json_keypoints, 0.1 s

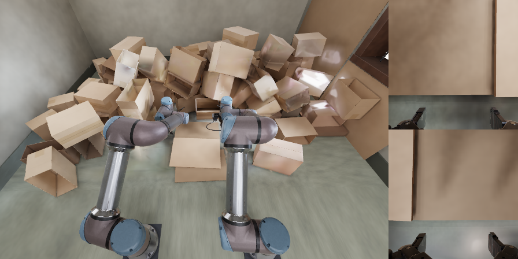R 768 -201 54, 1 0 -100, 100 -6 1, 87. L 783 212 47, 0 0 -100, -100 6 0, 88. Camera -100 6 1046, 66 2 -75, -1 -100 -3
{"right": {"points": [767.6, -200.9, 174.0, 714.7, -197.8, 53.7, 821.8, -203.9, 54.3]}, "left": {"points": [783.2, 212.3, 166.5, 729.0, 215.7, 46.7, 836.4, 208.9, 46.3]}}

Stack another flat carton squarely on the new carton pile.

{"right": {"points": [767.6, -201.0, 174.0, 714.7, -197.7, 53.7, 821.6, -204.1, 54.2]}, "left": {"points": [722.1, 208.3, 167.4, 669.8, 211.9, 46.9, 777.2, 205.1, 48.0]}}
